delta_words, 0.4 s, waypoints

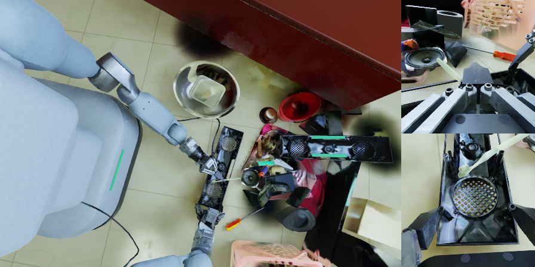R 49 950 -118, 21 72 67, 95 1 -31, 86. L 100 914 -34, 71 19 -68, -67 -12 -73, 0. Camera 1002, 0 98 19, 100 0 0

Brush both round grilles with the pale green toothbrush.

R right 0 tipaway 0 close 16 L near 1 tipaway 0
